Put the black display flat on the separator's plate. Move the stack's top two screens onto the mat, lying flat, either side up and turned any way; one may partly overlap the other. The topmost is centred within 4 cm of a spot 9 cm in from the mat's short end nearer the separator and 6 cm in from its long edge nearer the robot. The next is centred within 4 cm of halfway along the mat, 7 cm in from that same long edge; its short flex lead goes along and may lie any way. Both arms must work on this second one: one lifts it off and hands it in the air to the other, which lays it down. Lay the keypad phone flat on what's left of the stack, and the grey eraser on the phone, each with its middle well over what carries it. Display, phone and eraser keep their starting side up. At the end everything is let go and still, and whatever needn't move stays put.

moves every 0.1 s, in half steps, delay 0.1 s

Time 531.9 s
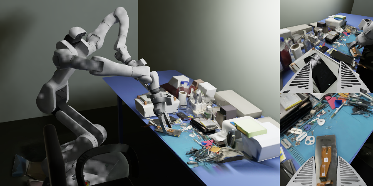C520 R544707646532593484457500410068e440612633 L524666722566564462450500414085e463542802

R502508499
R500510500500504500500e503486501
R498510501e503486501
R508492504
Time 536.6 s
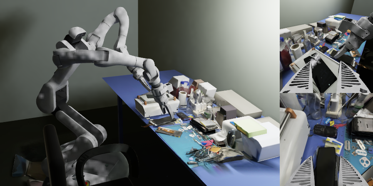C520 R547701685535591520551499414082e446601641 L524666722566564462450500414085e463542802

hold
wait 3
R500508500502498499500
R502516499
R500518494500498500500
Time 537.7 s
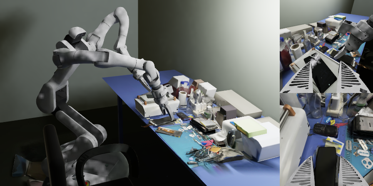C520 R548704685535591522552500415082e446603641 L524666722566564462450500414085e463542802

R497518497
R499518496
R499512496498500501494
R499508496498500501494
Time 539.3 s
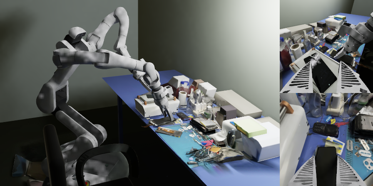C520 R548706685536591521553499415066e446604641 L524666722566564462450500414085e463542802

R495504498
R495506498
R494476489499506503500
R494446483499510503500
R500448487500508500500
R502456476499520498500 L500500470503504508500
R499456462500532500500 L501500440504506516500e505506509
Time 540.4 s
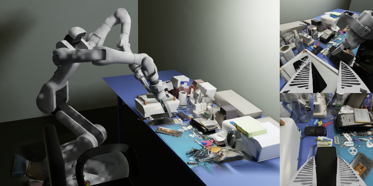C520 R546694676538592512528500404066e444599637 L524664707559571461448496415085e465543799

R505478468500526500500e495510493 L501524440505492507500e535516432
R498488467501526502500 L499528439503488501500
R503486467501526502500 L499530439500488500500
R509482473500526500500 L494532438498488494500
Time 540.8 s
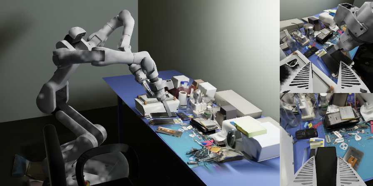C520 R546690670538592504510500401066e443600636 L525667694560572465454496412085e471546783

R513480476500526500500 L494530436498490488500
R514480480499526498500 L487532436497492486500e499530370
R515480477499526498500 L489528436496496482500e483532368
R512484481499524498500 L491524440496498482500
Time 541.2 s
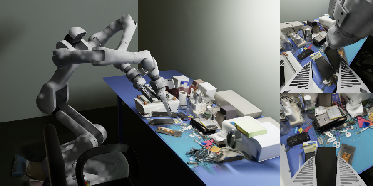C520 R548688666538592498494500400066e443599637 L525671683568566467459498409085e473552765

R511486483499522498500 L492524450496500484500
R508490488501516497500 L494516462498502488500e469524422
R507490491501514497500 L501516474499502492500e470514441
R507492489499516498500 L511510477499502492500
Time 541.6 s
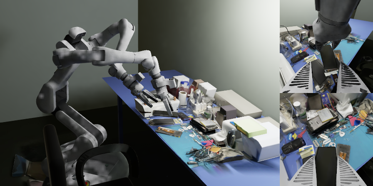C520 R549686663539592492480500402066e444599637 L524675674574558466459500409085e469558747

R507494489499516498500e502482506 L513510483
R505494496500512500500e502480506 L509510484499500496500
R510484498499508498500 L506510487
R509488495499508498500 L505508490
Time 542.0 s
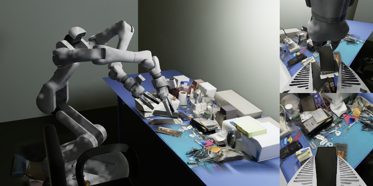C520 R550686661537592488471500404066e444598638 L526677671576556466459501409085e467561742

R505494496499506498500 L504502494
R504494494499510498500 L502500495
R504494494499514498500 Le493500492
R505494492501514497500e502488506 Le493500492
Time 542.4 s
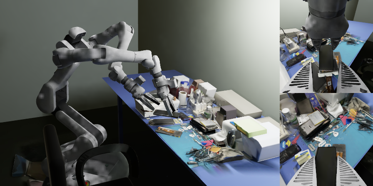C520 R551685659538591485465499406066e444597639 L526678670576555466459501409085e467562741

R503496497502510499500e502488506
R506490500 L503498501
R504492500 L503498501
R503494501
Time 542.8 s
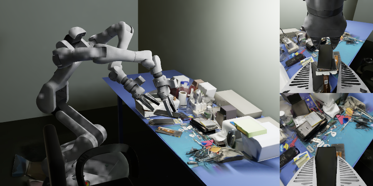C520 R551685658537592484460500409066e445596640 L526678669576555465458501409085e466562740

R503494501
R502494499
R502496499
hold
hold
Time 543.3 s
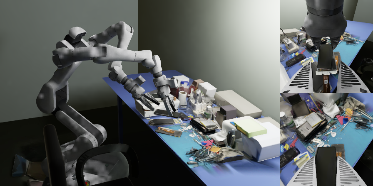C520 R551684658537591484459500409066e445596640 L526678669576555466458501409085e466562740

hold
L511508494499498498500
L519518487499496498500
L511518490
L511518494
L513518495
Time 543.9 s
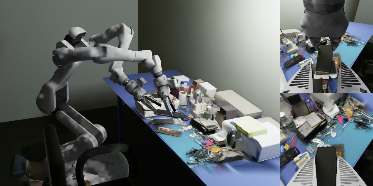C520 R551684658537591484459500409066e445596640 L530680667578554467460500408085e467565738

L511518494
L509516495
L504512499
L501510497
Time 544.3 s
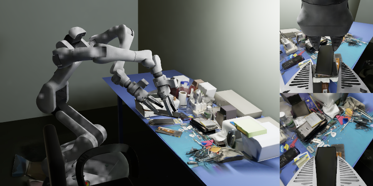C520 R551684658537591484459500409066e445596640 L532681666578554467461500408085e467567738

L503510497
L505512496
L503512497
L503512497
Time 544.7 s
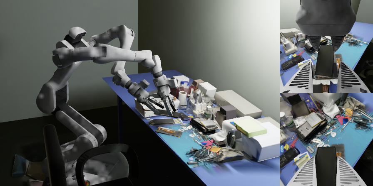C520 R551684658537591484459500409066e445596640 L534682666578554467461500408085e468568737

L500510496
L499508496501500502494
L497506497501500502494e508506505
L496506500501502502488
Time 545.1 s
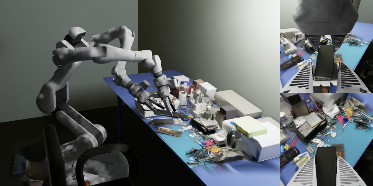C520 R551684658537591484459500409066e445596640 L535683665577554467461500408079e468569737

L496504501500502500488
L496504500502502499488
L496504501503500501488
L498504501501500502494
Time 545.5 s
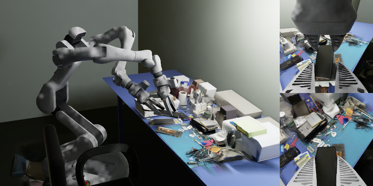C520 R551684659537592484459500409066e445596640 L534683665577554467460500408067e469569738

L499504503500500500488
L499504503500500500494
L498502501500500500494
L498502501500500500494
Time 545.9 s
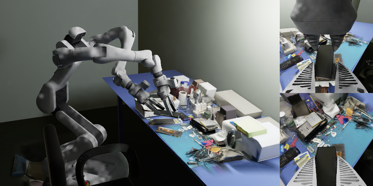C520 R551684659537592484459500409066e445596640 L534683665577554467460500408067e469569738

L499502503500500500504
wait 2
R501500497497500499522
R501500497497500499522
R500500500500500500514
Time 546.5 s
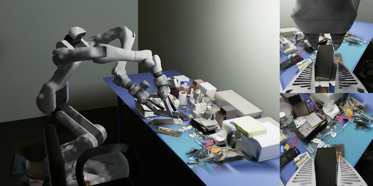C520 R551684659537591483459500409079e445596640 L534684666577554467460500408067e469569738

hold
hold
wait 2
R498484501
R498466501
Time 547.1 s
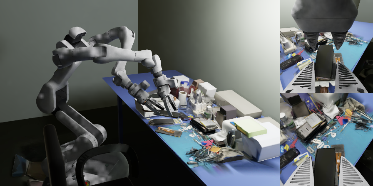C520 R551684658537591483459500409086e444595639 L534684666577554467460500408067e469569738

R501462474500494494500
R504468447499488485500
R503492428498484484500
R505508426499482485500
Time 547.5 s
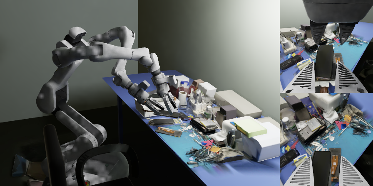C520 R552679651545588486467501405086e439593632 L534684666577554467460500408067e469569738

R502516429500484487500
R500512432500482487500 L506506476501502502500
R503510428498480488500 L513514455
R504508430498482490500 L511520449501504502500
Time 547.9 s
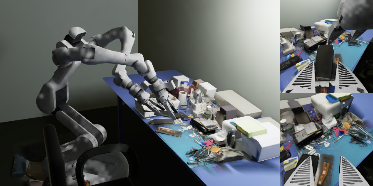C520 R553681636555583492482502402086e430594622 L536684661577554466460500408067e469571737

R505504432499484492500 L511532449503504501500
R506500430499482492500 L515538443503504503500
R507498427497482491500e473524478 L515542437501506504500e512554487
R504498452498490494500e484520487 L507528461e514538497
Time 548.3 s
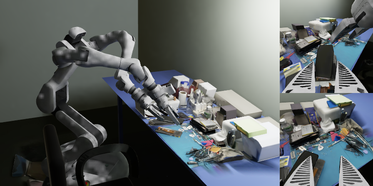C520 R556680623562578498496500400086e424596617 L539689649575555463456500410067e469578733

R497508456500492496500 L510526464501502502500
R502502448500488494500 L513520442503506501500
R507498431498488490500 L512522428501510502500
R505498456500492494500 L504518454e504536492
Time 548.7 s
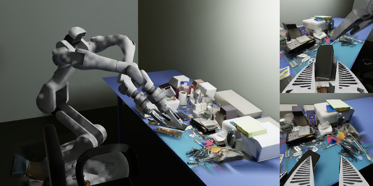C520 R556680615565576502503500400086e421598614 L542693641574555462454500411067e470585731

R502500465500494496500 L505520456500506500500e504544492
R505498462499492492500 L512526446502506499500
R504500454499492492500e489526493 L510528435500508500500
R501502468500494496500 L501520451500506500500
